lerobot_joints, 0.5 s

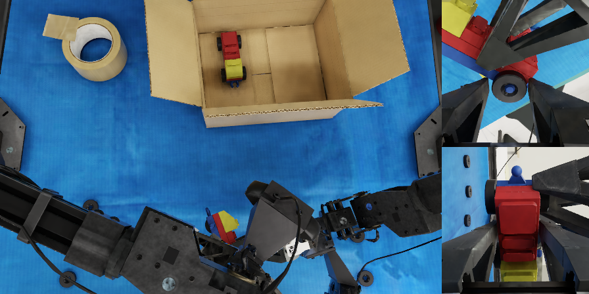R joints 24 19 48 8 -64 -93, -170 -23 128, -30 95 -4, -1 4 100, 31. L joints -22 33 -33 1 87 -77, -199 -12 155, 0 -5 -100, -58 -81 3, 27. Camera -135 11 681, 21 -2 -98, 1 -100 2
{"right_j1.pos": 24.0, "right_j2.pos": 18.6, "right_j3.pos": 47.6, "right_j4.pos": 7.7, "right_j5.pos": -63.9, "right_j6.pos": -93.0, "right_grip.pos": 54, "left_j1.pos": -22.4, "left_j2.pos": 32.9, "left_j3.pos": -32.6, "left_j4.pos": 1.1, "left_j5.pos": 87.2, "left_j6.pos": -77.3, "left_grip.pos": 47}

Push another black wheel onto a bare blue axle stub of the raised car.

{"right_j1.pos": 23.6, "right_j2.pos": 18.7, "right_j3.pos": 47.5, "right_j4.pos": 7.2, "right_j5.pos": -64.8, "right_j6.pos": -92.7, "right_grip.pos": 36, "left_j1.pos": -22.4, "left_j2.pos": 33.0, "left_j3.pos": -32.0, "left_j4.pos": 1.1, "left_j5.pos": 86.2, "left_j6.pos": -77.4, "left_grip.pos": 32}
